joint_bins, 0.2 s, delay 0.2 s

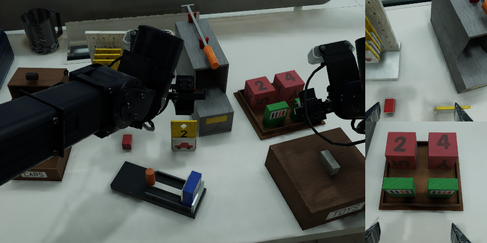R joints 3 85 58 -16 -5 -4, 417 -261 121, 69 12 -71, 17 -99 -1, 59. L joints -40 105 86 -22 -22 -18, 436 34 166, 75 -14 -64, -18 -98 1, 64. Camera -37 54 602, 67 -10 -73, -14 -99 0

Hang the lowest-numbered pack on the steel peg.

128 128 128 128 128 128 173 124 137 114 149 125 124 185
